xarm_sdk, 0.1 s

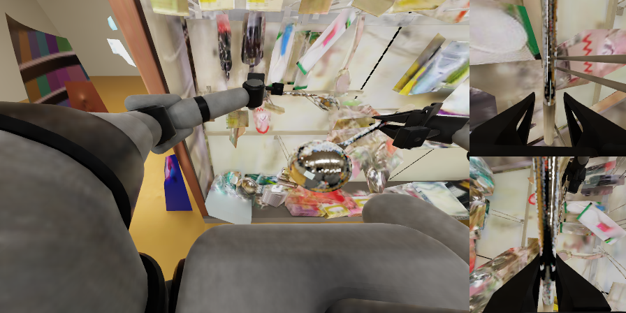R 408 -357 86, 84 45 -31, 28 14 95, 18. L 700 -35 73, 90 -15 -41, -41 7 -91, 48. Base. Camera 65 61 289, 70 0 -71, -1 -100 0
right.set_servo_cartesian([407.6, -357.3, 86.4, 107.8, -0.5, 117.8])
right.set_gripper_position(170)
left.set_servo_cartesian([700.3, -34.5, 72.8, -114.3, 0.2, -99.7])
left.set_gripper_position(454)
base.move(0.0, 0.0, 0.0)

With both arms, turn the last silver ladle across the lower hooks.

right.set_servo_cartesian([407.5, -357.2, 86.3, 107.9, -0.5, 117.8])
right.set_gripper_position(0)
left.set_servo_cartesian([705.7, -36.6, 68.7, -114.4, 0.2, -99.8])
left.set_gripper_position(465)
